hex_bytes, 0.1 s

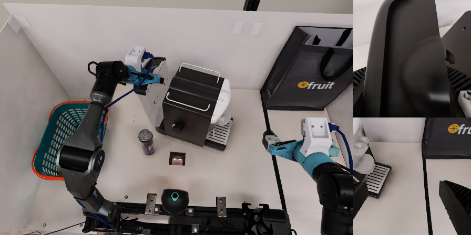R 333 579 283, 6 62 78, 100 -5 -4, 93. L -99 660 563, 36 76 55, 92 -17 -36, 69. Camera 1072, 1 86 51, 100 -1 0

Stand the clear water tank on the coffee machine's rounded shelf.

8008008008008008000007FA7FD7FE800800800B42
